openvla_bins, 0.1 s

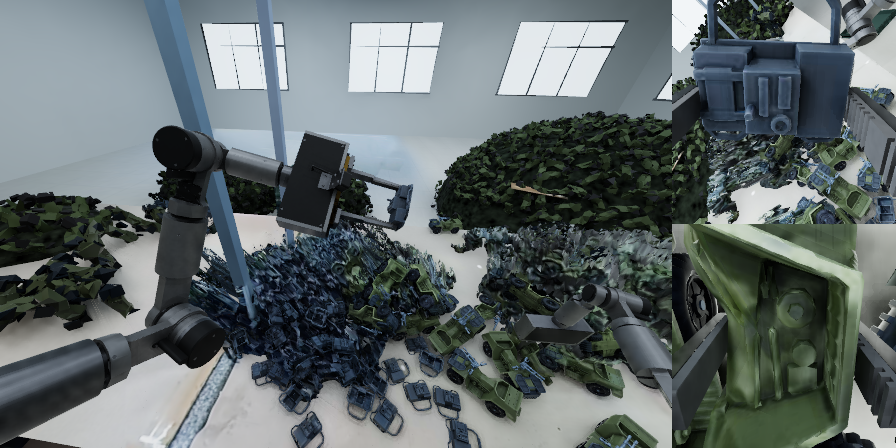R 628 415 753, -2 79 62, 100 7 -6, 47. L 94 -30 385, 96 26 5, -24 93 -27, 64. Base. Camera 787, 1 -85 -53

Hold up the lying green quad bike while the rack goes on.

128 120 122 129 126 132 4 128 128 128 128 128 128 63 128 128 128
